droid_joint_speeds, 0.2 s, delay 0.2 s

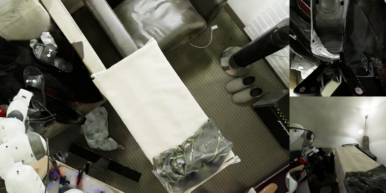R joints 37 65 23 -107 25 203 -23, 390 556 -119, 25 47 -85, -67 72 20, 38. Camera 545 -158 1298, 8 3 -100, 40 -92 0

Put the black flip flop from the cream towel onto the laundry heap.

[0.00, 0.01, -0.01, 0.01, -0.01, 0.00, 0.01, 0.57]
